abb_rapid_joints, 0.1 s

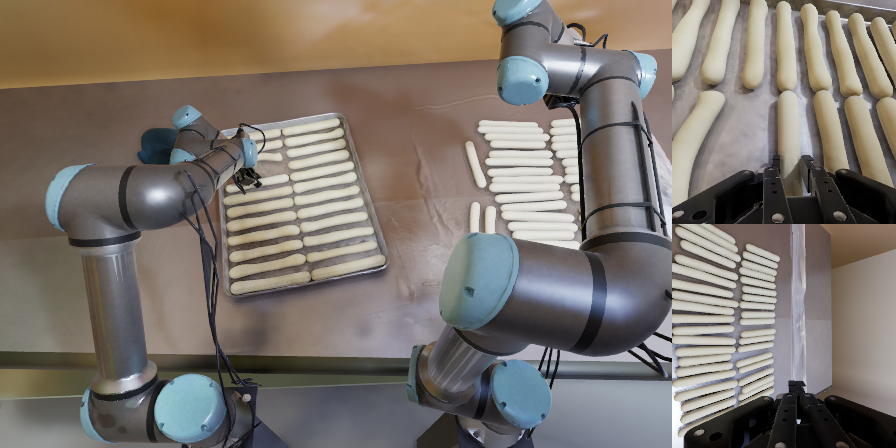R joints 74 -90 85 -100 -135 -200, 499 -515 469, -3 -73 -68, -2 -68 73, 2. L joints 87 -47 82 -125 -118 -105, 715 273 25, -2 -48 -88, -98 -17 11, 26. Camera -162 19 1040, 56 0 -83, -4 -100 -3
T_ROB_R: MoveAbsJ [74.0,-89.9,85.1,-99.6,-135.3,-200.0], vmax, fine, tool0;
T_ROB_R: g_MoveTo 2.3;
T_ROB_L: MoveAbsJ [86.8,-47.0,81.7,-125.5,-118.4,-104.7], vmax, fine, tool0;
T_ROB_L: g_MoveTo 26.0;

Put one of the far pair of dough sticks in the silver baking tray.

T_ROB_R: g_MoveTo 0.0;
T_ROB_L: MoveAbsJ [87.4,-49.5,80.3,-121.3,-118.5,-104.2], vmax, fine, tool0;
T_ROB_L: g_MoveTo 33.2;
